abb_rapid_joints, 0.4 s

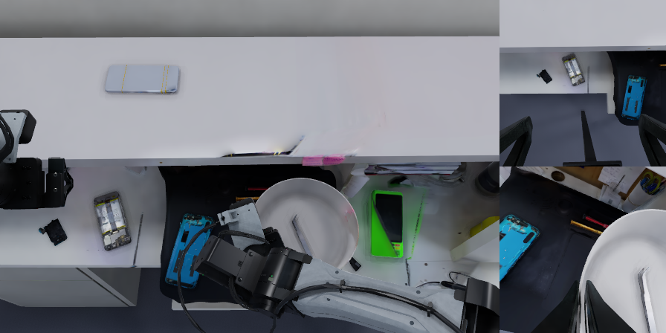R joints 67 103 74 -40 38 36, 253 14 132, 68 2 -73, 30 -92 25, 8. L joints 13 78 98 -85 7 10, 275 353 314, 45 -2 -89, 1 -100 3, 98. Camera 5 42 856, 49 -3 -87, -1 -100 3
T_ROB_R: MoveAbsJ [66.7,102.7,74.3,-40.2,37.9,35.7], vmax, fine, tool0;
T_ROB_R: g_MoveTo 7.5;
T_ROB_L: MoveAbsJ [13.4,77.9,98.5,-84.9,7.2,10.5], vmax, fine, tool0;
T_ROB_L: g_MoveTo 98.2;

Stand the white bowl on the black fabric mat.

T_ROB_R: MoveAbsJ [69.7,116.9,74.2,-26.9,42.4,40.4], vmax, fine, tool0;
T_ROB_R: g_MoveTo 0.0;
